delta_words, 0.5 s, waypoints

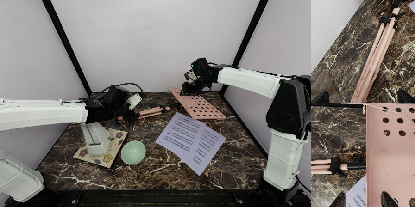R 173 400 563, -30 80 52, 95 21 23, 47. L -122 414 452, 27 59 76, 61 51 -61, 85. Camera 580, -1 65 76, 100 1 0

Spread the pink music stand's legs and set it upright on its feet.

R right 1 down 4 near 8 tipnear 2 ccw 1 tipright 3 close 1 L right 61 down 57 away 32 cw 18 tipleft 7 open 1
